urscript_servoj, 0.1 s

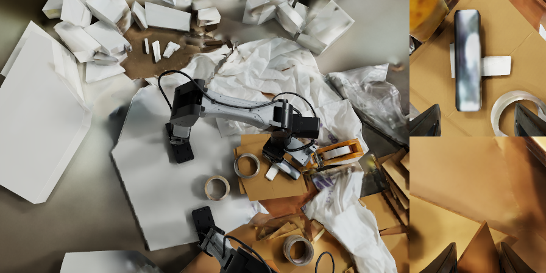R joints -48 104 80 -73 3 -5, 196 -423 116, -12 5 -99, -68 -74 5, 35. L joints -26 96 84 -63 15 27, 308 -1 185, 11 -33 -94, -81 -57 11, 61. Camera 20 -84 1113, 7 22 -97, 95 -30 0
servoj([-0.8370, 1.8158, 1.3980, -1.2699, 0.0597, -0.0885]) # right
rq_move(165) # right
servoj([-0.4453, 1.6813, 1.4693, -1.1065, 0.2542, 0.4683]) # left
rq_move(97) # left

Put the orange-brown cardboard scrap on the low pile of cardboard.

servoj([-0.8448, 1.8831, 1.2933, -1.1596, 0.0459, -0.0072]) # right
rq_move(177) # right
servoj([-0.4441, 1.7017, 1.4814, -1.0885, 0.2287, 0.4587]) # left
rq_move(96) # left
